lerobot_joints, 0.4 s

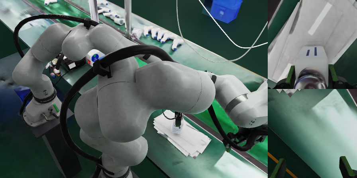R joints 19 -17 -59 -131 -17 121 -81, 358 -636 262, -1 0 -100, 80 -60 -1, 86. L joints -52 44 -6 -82 5 133 -2, 412 -330 105, 5 -11 -99, -83 -56 2, 53. Camera -255 -660 1040, 50 50 -71, 71 -71 1
{"right_j1.pos": 19.2, "right_j2.pos": -16.5, "right_j3.pos": -59.0, "right_j4.pos": -131.5, "right_j5.pos": -16.8, "right_j6.pos": 121.0, "right_j7.pos": -81.1, "right_grip.pos": 100, "left_j1.pos": -51.7, "left_j2.pos": 44.3, "left_j3.pos": -6.1, "left_j4.pos": -82.2, "left_j5.pos": 4.7, "left_j6.pos": 133.4, "left_j7.pos": -1.5, "left_grip.pos": 62}

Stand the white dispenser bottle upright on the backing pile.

{"right_j1.pos": 19.2, "right_j2.pos": -16.5, "right_j3.pos": -59.0, "right_j4.pos": -131.5, "right_j5.pos": -16.8, "right_j6.pos": 121.0, "right_j7.pos": -81.1, "right_grip.pos": 100, "left_j1.pos": -53.4, "left_j2.pos": 45.1, "left_j3.pos": -4.4, "left_j4.pos": -81.6, "left_j5.pos": 6.8, "left_j6.pos": 135.4, "left_j7.pos": -4.4, "left_grip.pos": 16}
